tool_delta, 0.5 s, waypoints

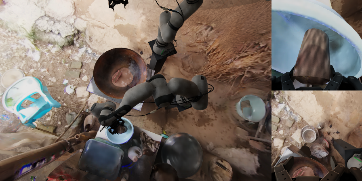R -133 911 860, 0 100 0, 97 0 26, 89. L -124 1184 -106, 52 68 -52, 69 3 72, 78. Camera 1413, 0 98 20, 100 0 0

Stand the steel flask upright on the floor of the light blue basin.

R500500500500500500500 L506495501502502497460
